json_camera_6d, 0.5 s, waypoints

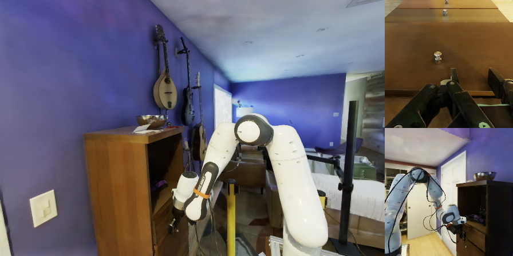R -101 537 822, -27 92 27, -37 16 -91, 42. Camera 702, -4 -99 -12
{"arm": {"position": [-0.101, 0.537, 0.822], "rotation": [0.888, 0.349, -0.298, -0.370, 0.161, -0.915], "gripper": 0.042}}

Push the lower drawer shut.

{"arm": {"position": [-0.091, 0.527, 0.824], "rotation": [0.893, 0.325, -0.311, -0.376, 0.156, -0.914], "gripper": 0.042}}
